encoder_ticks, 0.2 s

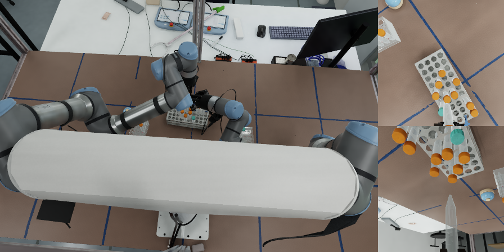R joints 33 -54 99 -38 92 203, 514 15 291, 49 68 -54, -82 58 0, 15. L joints -44 -156 -91 -60 -120 -111, 520 23 320, -1 1 -100, 81 -58 -1, 21. Camera -151 -27 1394, 42 3 -91, 7 -100 0
2421,1429,3174,1612,3098,4358,15,1542,269,1015,1367,686,786,21

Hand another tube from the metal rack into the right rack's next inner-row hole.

2421,1429,3174,1612,3098,4358,0,1542,269,1015,1367,687,786,35
